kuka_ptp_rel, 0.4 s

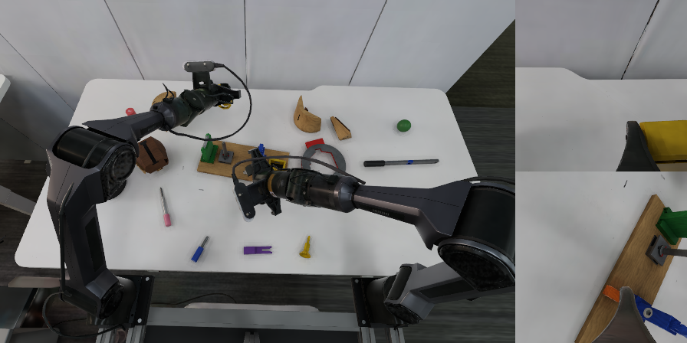R joints 53 97 -50 -34 12 -36, 263 6 151, 41 42 -81, 74 36 57, 47. L joints -21 124 -84 -57 -5 40, 557 104 168, 79 -23 -56, -14 -97 20, 42. Camera -12 3 765, 44 -2 -90, 0 -100 2

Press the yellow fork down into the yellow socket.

R: PTP_REL {A1 -1.39, A2 -3.86, A3 3.49, A4 3.93, A5 -5.53, A6 4.59}
R: GRIP(47.5)
L: PTP_REL {A1 0.70, A2 -7.59, A3 3.71, A4 -9.85, A5 12.51, A6 8.91}
L: GRIP(0.0)
